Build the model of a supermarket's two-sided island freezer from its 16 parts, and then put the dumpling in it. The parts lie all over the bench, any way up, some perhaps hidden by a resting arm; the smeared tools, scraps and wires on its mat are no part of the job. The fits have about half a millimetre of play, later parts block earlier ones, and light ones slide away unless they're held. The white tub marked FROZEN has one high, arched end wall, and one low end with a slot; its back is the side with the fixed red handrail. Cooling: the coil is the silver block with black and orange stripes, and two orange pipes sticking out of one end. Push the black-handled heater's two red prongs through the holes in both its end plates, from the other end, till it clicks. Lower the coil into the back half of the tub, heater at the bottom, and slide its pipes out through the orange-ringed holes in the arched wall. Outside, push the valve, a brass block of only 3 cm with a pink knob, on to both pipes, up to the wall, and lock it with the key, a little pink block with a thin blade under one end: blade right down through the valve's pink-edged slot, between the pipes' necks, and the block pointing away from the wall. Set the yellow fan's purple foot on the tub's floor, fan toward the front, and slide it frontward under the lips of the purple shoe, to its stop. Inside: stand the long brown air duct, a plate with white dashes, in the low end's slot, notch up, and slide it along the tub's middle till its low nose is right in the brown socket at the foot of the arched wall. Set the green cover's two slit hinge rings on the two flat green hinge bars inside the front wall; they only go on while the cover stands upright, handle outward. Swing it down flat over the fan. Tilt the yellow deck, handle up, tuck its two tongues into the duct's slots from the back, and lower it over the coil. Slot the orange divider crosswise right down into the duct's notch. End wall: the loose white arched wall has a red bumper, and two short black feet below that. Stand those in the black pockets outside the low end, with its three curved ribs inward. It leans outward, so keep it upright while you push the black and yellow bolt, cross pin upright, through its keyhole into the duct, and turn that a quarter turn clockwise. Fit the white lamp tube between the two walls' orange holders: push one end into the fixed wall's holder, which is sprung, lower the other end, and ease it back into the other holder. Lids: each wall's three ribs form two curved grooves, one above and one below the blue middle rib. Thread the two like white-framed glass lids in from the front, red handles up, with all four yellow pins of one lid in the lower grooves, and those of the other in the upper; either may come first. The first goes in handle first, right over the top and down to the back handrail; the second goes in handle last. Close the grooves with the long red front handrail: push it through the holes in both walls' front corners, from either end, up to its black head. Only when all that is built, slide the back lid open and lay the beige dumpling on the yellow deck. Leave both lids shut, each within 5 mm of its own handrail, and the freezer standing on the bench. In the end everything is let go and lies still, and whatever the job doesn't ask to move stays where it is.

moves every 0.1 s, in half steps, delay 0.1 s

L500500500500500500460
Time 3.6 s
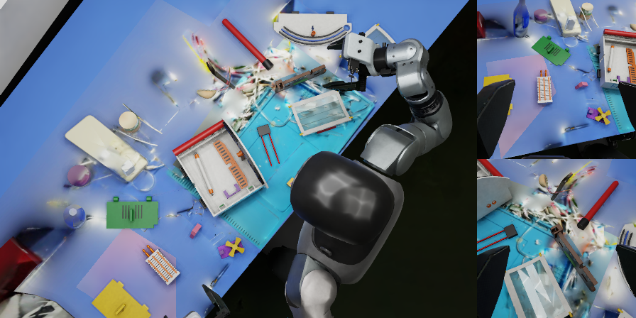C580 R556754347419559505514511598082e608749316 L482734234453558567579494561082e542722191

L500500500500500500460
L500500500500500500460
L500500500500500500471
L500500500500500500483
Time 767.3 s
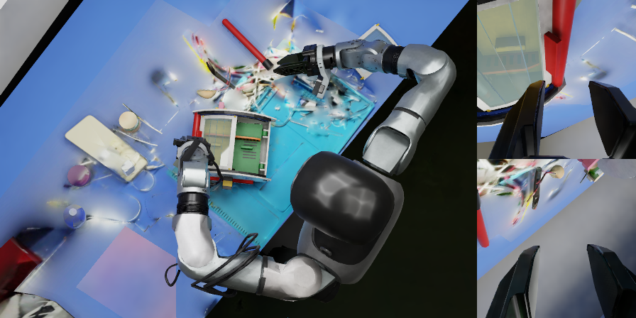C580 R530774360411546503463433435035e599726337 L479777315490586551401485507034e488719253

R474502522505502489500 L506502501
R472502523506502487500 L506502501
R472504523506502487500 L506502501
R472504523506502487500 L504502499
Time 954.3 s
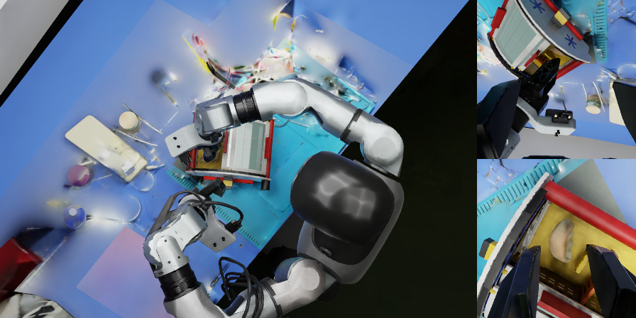C580 R490777307489595470467525591034e531719321 L490750280510591540422532446073e492708225

R503470493
R501472494
R502484496
R502494496
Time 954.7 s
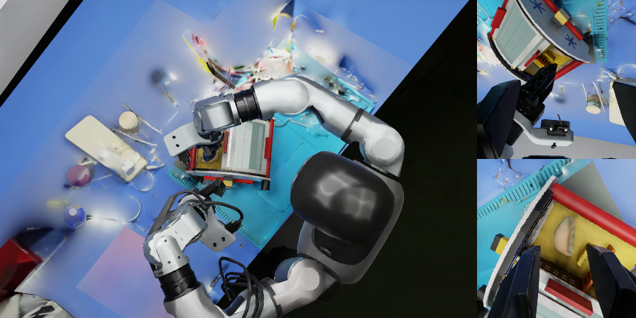C580 R490773307489595470466525591034e531717321 L490750280510591540422532446073e492708225

R502498499
R502498496
R502498496
R501498497
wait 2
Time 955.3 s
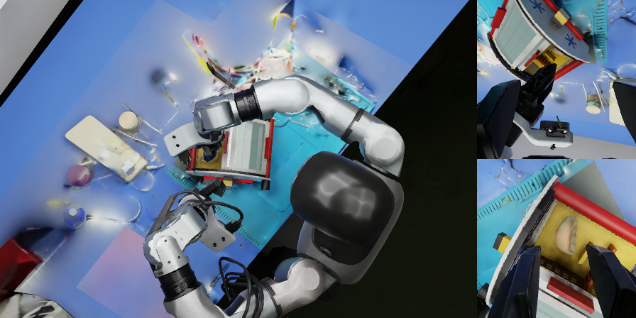C580 R490772307489595469466526591034e531716321 L490750280510591540422532446073e492708225

hold
hold
R498496504499502503500e506498508
R492488517499508510500e512496518
R486476536499518517500e521494532
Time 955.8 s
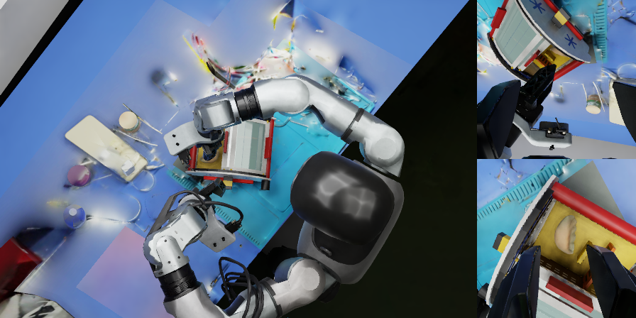C580 R490772308488594470468525591034e532716322 L490750280510591540422532446073e492708225

R482466555498528523500e530494542
R482456574501536526500e539492548
R487446588503542529500e549490552
R494436600504544531500e556488552
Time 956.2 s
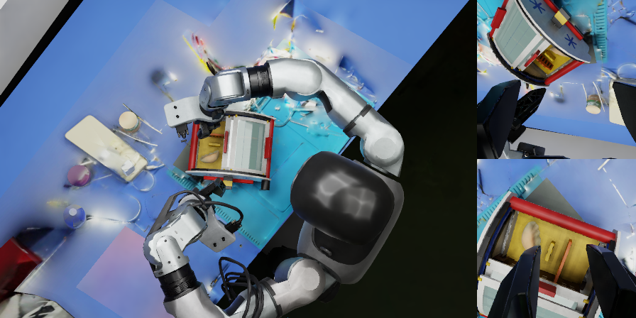C580 R487767318472592474480520596034e536714328 L490750280510591540422532446073e492708225

R504428603507546532500e563488547
R512424605509546532500e564488542
R523426595510542529500e561490534
R525432582511536524500e555492526
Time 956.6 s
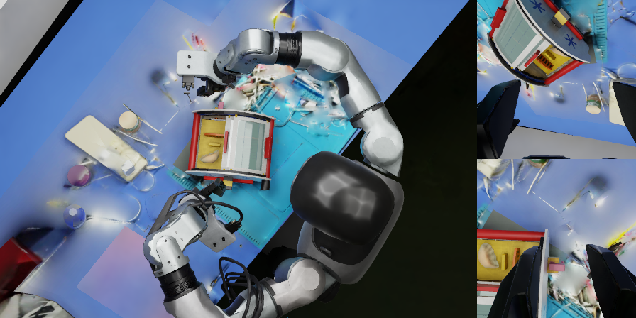C580 R488755338449586493507513599034e547712337 L490750280510591540422532446073e492708225

R523444559509528518500e542494516
R516464535505516511500e526496509
R509484513502506506500e515500504
R503496501
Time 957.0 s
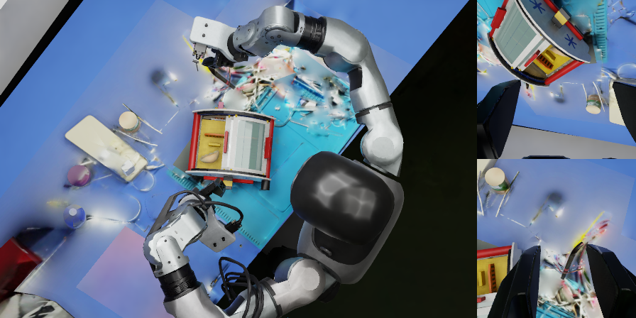C580 R492745352439579510525507597034e556710341 L490750280510591540422532446073e492708225

hold
hold
hold
hold
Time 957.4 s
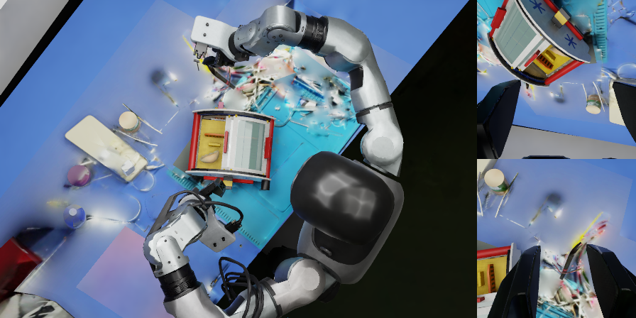C580 R492745352439579510525507597034e556710341 L490750280510591540422532446073e492708225

hold
L496502529500492500500
L492502560500482500500
L488502583502470499500
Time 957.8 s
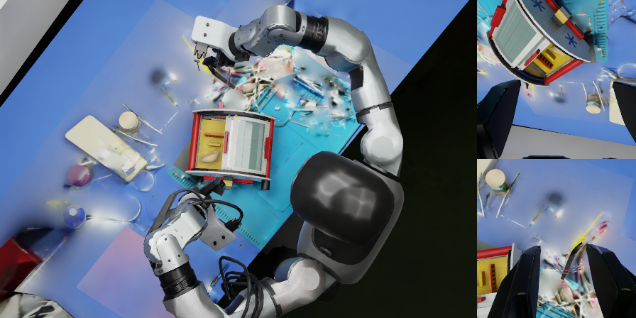C580 R492745351439578510525508597034e556710341 L489750282510591540423532445073e491708226

L489500555502476499500
L491504554499474498500
L493508565497470499500
L495510568497468499500
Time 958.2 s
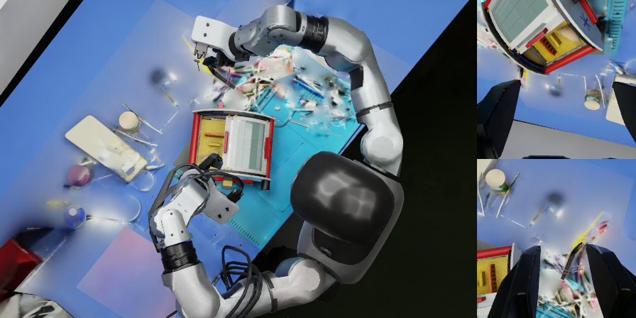C580 R492745351439578510525508597034e556710341 L489752294505592540432532435073e490708235

L496516565493462500500
L498522566488456501500
L506528563484454501500
L506530552481452501500e509512568
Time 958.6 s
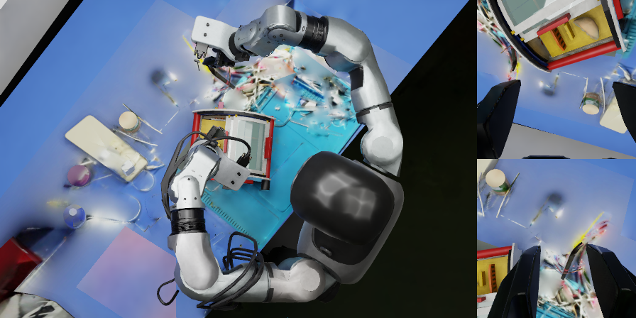C580 R492745351439578510525508597034e556710341 L491755304500594535443529423073e489707245

L509532535479452502500e512514562
L516530528481454503500
L506514516488468503500
L506516506488472503500
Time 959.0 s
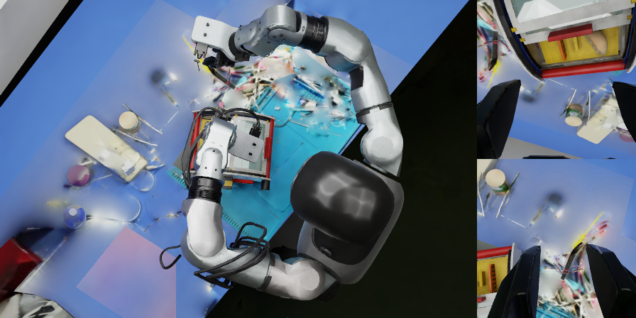C580 R492745351439578510525508597034e556710341 L496762312491598520466516407073e492710259

L507516503487474506500
L514518503484474506500
L503508501492482506500
L500504500493484504500
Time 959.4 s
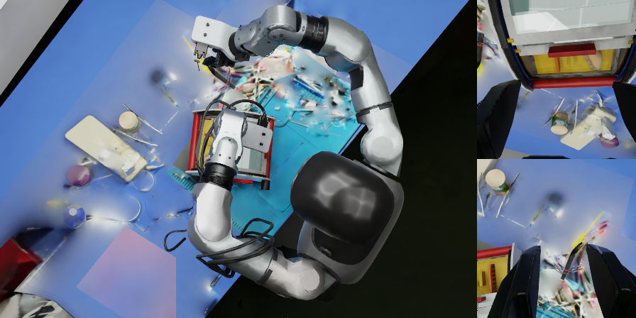C580 R492745351439578510525508597034e556710341 L500766313488599510478507403073e494711264

L502502499494486506500
L506504498492486506500
L503504498493486507500
L505504497493486504500
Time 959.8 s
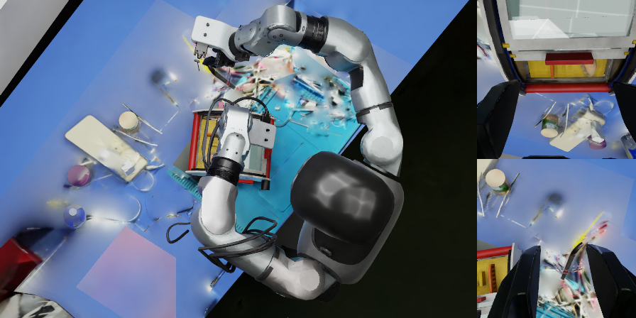C580 R492745351439578510525508597034e556710341 L501768312487599505485503401073e496711267

L503504498494486506500e517486515
L502502499496490505500e516484513
L496500501498492504500
L493498500499494503500
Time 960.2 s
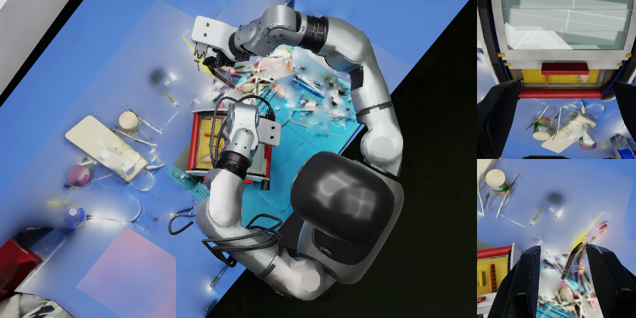C580 R492745351439578510525508597034e556710341 L504769312485599499490498400073e498710269

L492494503
L492494503
L492494503
L493494504
L493494504
L492494503
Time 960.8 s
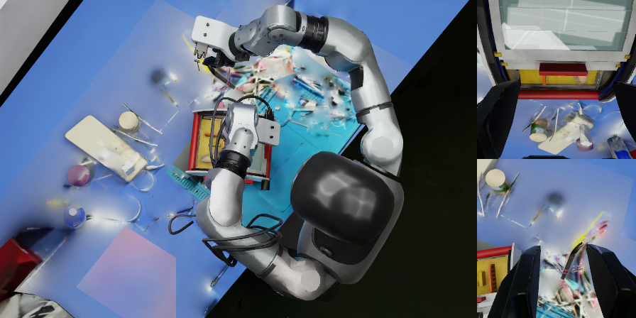C580 R492745351439578510525508597034e556710341 L504769311485599498492497400073e499710270

L494494502
L494494502
L494494502
L492494503
L492494503
L494496502
L494496502
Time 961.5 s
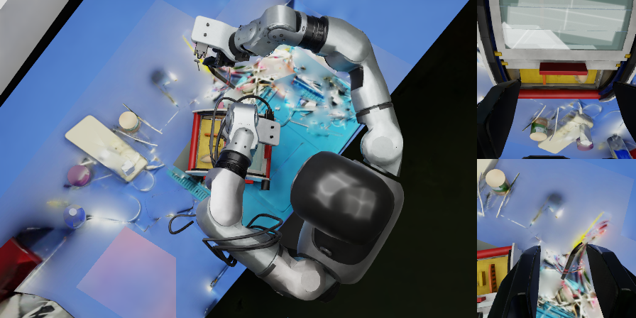C580 R492745351439578510525508597034e556710341 L503769311485599498492497400073e499710270

L498498501
L500500500500500500500
hold
hold
hold
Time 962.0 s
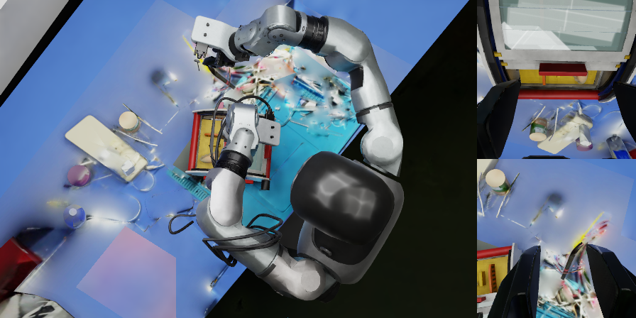C580 R492745351439578510525508597034e556710341 L504769311485599498493497400073e499710270

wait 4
L496510501
L491522504502500503500
L492520503
L492520503
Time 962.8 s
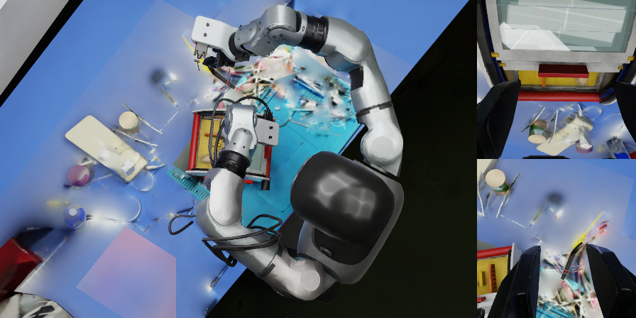C580 R492745351439578509525508597034e556710341 L503771311485599498493497400073e498711270

L494520502
L496524501
L496514501
L496512501
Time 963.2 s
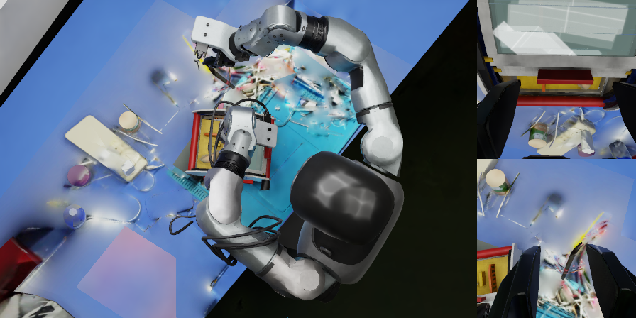C580 R492745351439578509525508597034e556710341 L502774311485599499493498400073e498712270

L496514501
L496518501
L497518502
L497512502
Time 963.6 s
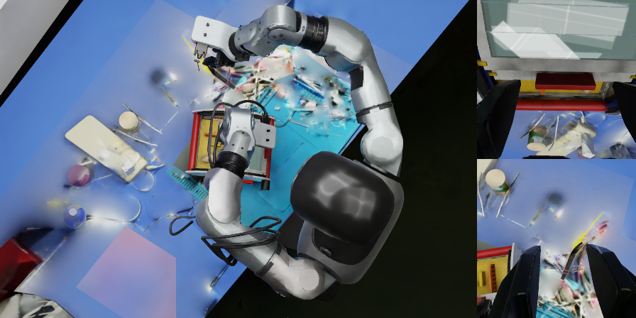C580 R492745351439578510525508597034e556710341 L502777311485599499493498400073e498714270

L498506501
hold
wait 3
L500502500500502500495
L500502500500502500495
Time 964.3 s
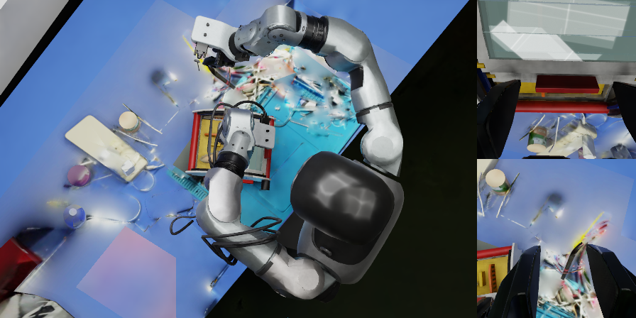C580 R492745351439578510525508597034e556710341 L501778312484599499493498400072e498715271

L500502500500500500495
L500500500500500500495
L500500500500500500495
L500500500500500500495
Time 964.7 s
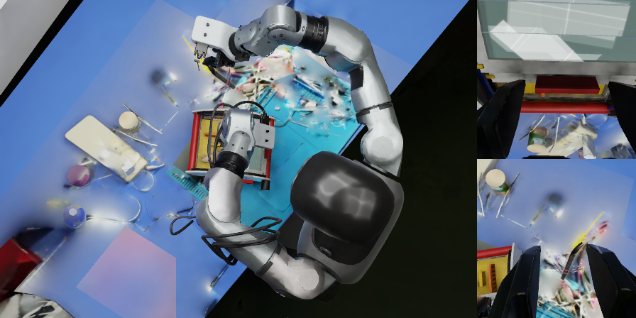C580 R492745351439578510525508597034e556710341 L501778312484599499493498400065e498715271

L500500500500500500495
L500500500500500500495
L500500500500500500495
L500500500500500500495
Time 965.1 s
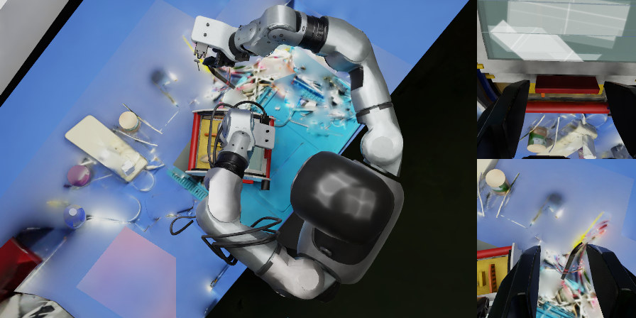C580 R492745351439578510525508597034e556710341 L501778312484599499493498400058e498715271

L500500500500500500495
L500500500500500500495
L500500500500500500495
L500500500500500500495
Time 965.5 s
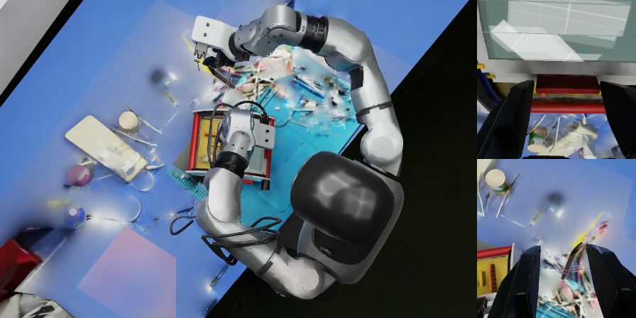C580 R492745351439578510525508597034e556710341 L501778312484599499493498400052e498715271

L500500500498500501495
L500500500497500499495
L500500500499500498495
L499500498500500500508
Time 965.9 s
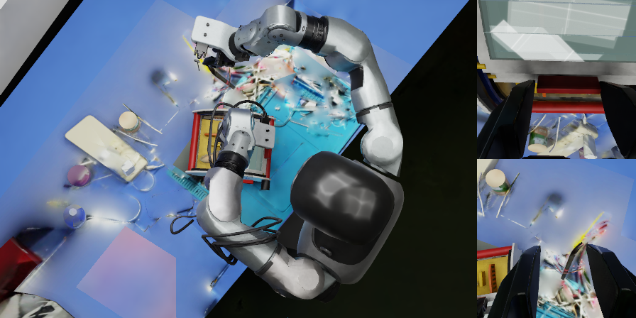C580 R492745351439578510525508597034e556710341 L501778312484599499493498400050e498715271

hold
hold
hold
hold
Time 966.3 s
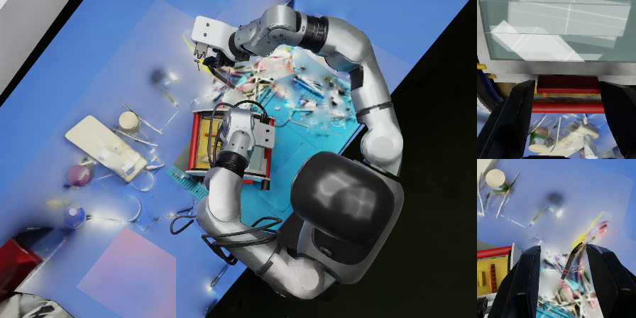C580 R492745351439578510525508597034e556710341 L501778312484599499492498400050e498715271

L491500501499500496500
L481500503498500494500
L474502505498500494500
L470504506
L469506504
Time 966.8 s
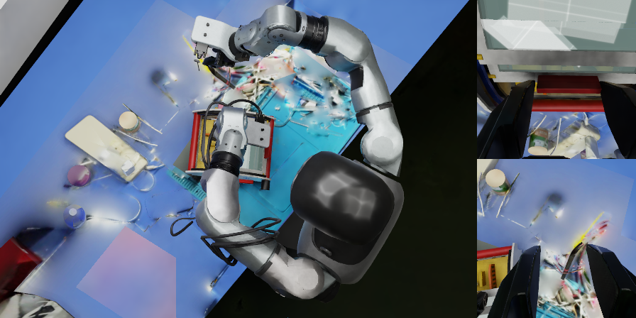C580 R492745351439578510525508597034e556710341 L499779313487599499492498400050e498716271

L468506502
L469508501
L468510502
L468510502
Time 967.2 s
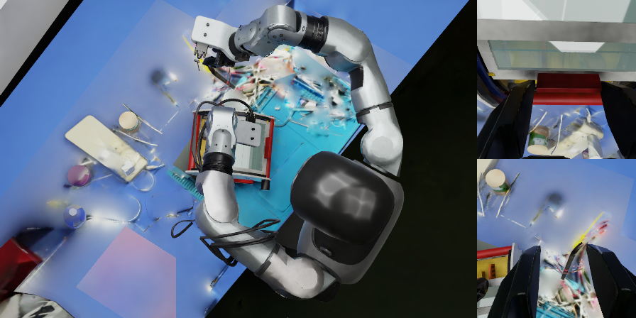C580 R492745351439578510525508597034e556710341 L494780313488599499492498400050e497718270

L472512502
L475512502
L473514503
L475514502
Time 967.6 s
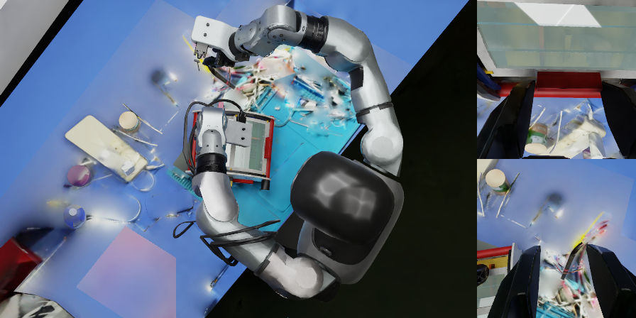C580 R492745351439578510525508597034e556710341 L489782313487599499493498400050e497721271

L478512500
L483510499
L484512501
L484512501
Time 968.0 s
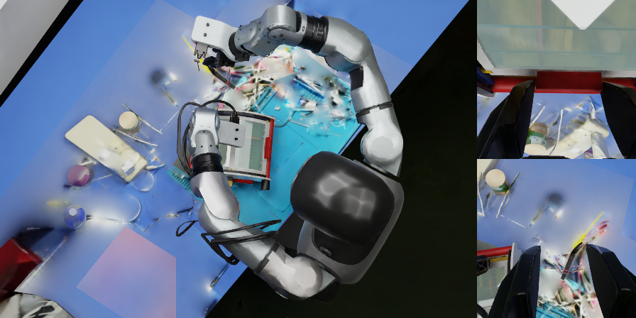C580 R492745351439578510525508597034e556710341 L486784314488599499492498400050e498723272

L484512501
L488508501
L492504498
L496502498
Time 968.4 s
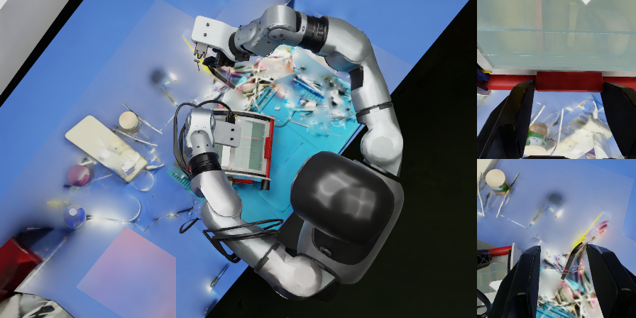C580 R492745351439578510525508597034e556710341 L484785314488599499493498400050e499725273

hold
hold
hold
L493504500
L488506501
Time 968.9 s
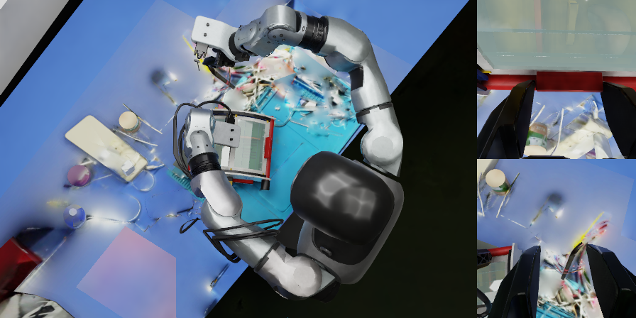C580 R492745351439578510525508597034e556710341 L484786314487599499492498400050e499725273

L491504501
L494502499
L494504499
L496504501
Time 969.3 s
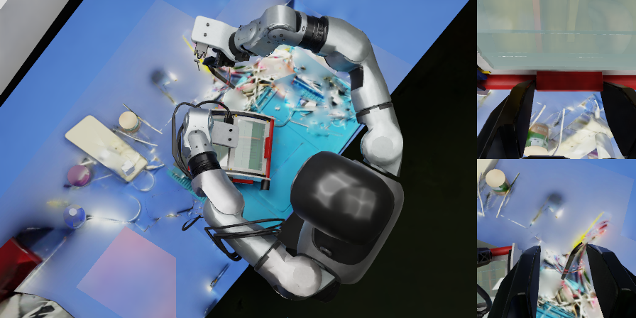C580 R492745351439578510525508597034e556710341 L483786314488599498491497400050e500727274

L494502499
L496504498
L496504498
L496504498
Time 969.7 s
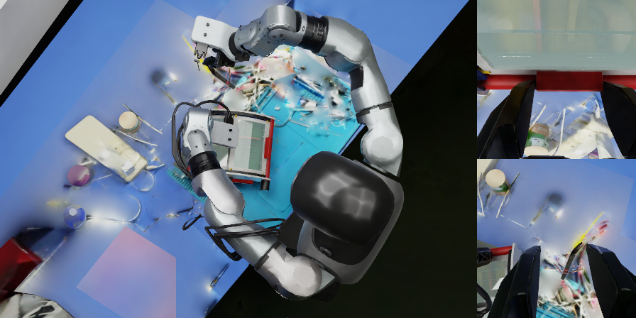C580 R492745351439578510525508597034e556710341 L483786314488599498491497400050e500727274

L496504498
L496504498
L496504498
L496504498
L496504498
L497502499
L500498500500500500500
L500500500500500500523
L500500500500500500523
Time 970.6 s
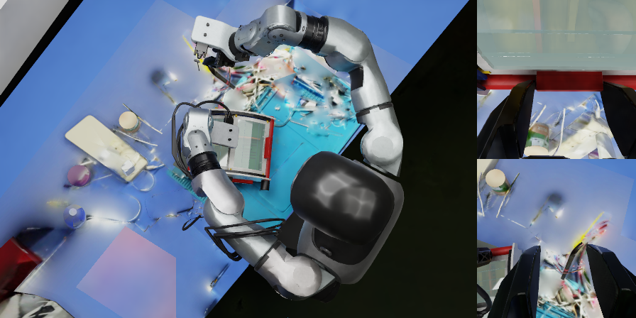C580 R492745351439578510525508597034e556710341 L483786314488599498491497400055e500727274

L500500500500500500513
hold
hold
hold
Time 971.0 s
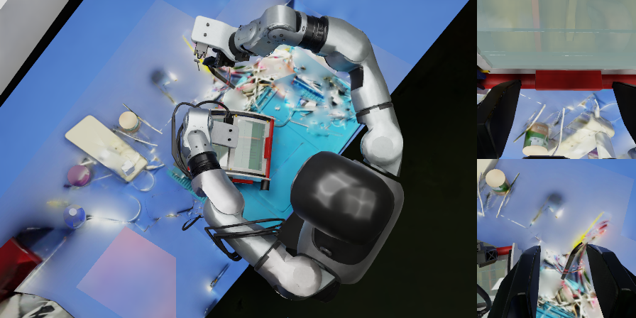C580 R492745351439578510525508597034e556710341 L483786314488599498491497400072e500726273

hold
L503474501
L507450500
L506434491
L508436483
L501442468
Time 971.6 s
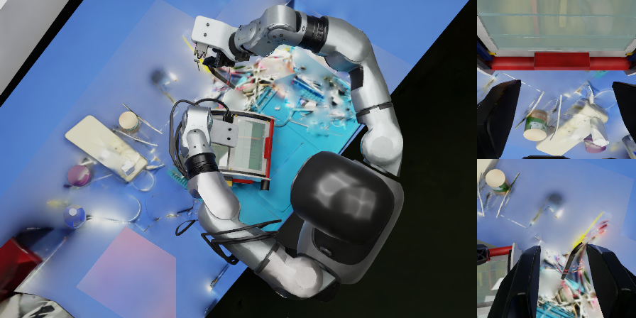C580 R492745351439578510525508597034e556710341 L482778313486599498491497400072e497721271

L500444464
L499446460
L501446461
L504464478
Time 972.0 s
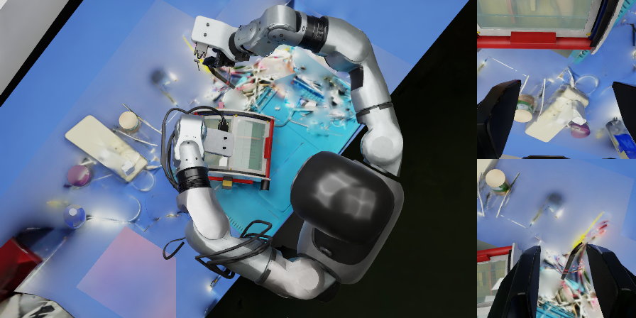C580 R492745351439578510525508597034e556710341 L480769306486599498491497400072e493713263

L508482494
L508492504
L506492506
L503492505
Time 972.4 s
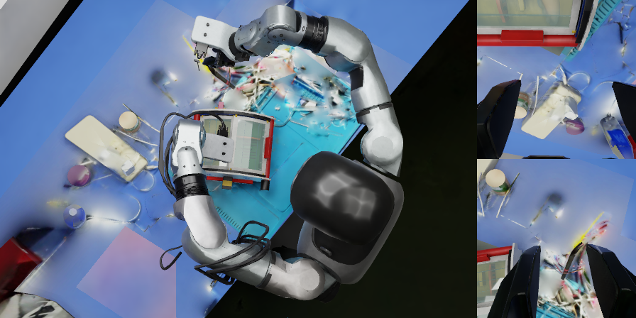C580 R492745351439578510525508597034e556710341 L480766302487599497490496401072e492711260

L503492505
L502490506
L502492506
L503492505
L503492505
L504492507
L502490506
L502490506
L502492506
L504492507
L504492507
L504492507
L504492507
L504492507
L503492505
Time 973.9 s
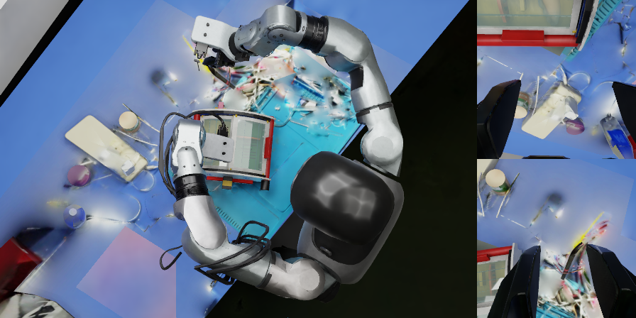C580 R492745351439578510525508597034e556710341 L480766303487599498491496401072e492711260

L501496502
hold
hold
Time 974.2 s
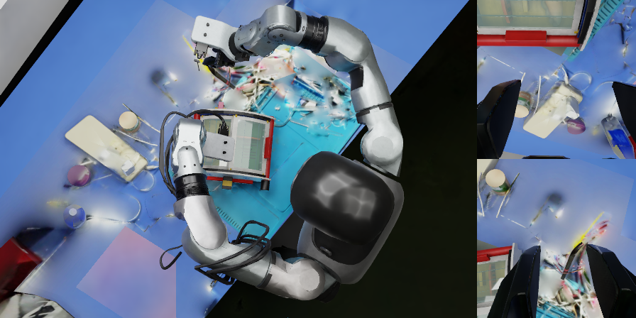C580 R492745351439578510525508597034e556710341 L481765303487599498490497401072e492710260

done
